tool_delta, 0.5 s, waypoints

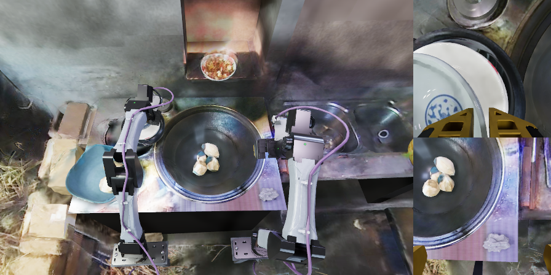R 235 688 373, -4 89 45, 100 2 4, 93. L -245 852 624, -5 88 47, 96 17 -23, 8. Camera 1157, 0 85 52, 100 -1 0

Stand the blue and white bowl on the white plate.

R500500500500500500500 L502496512506511501492
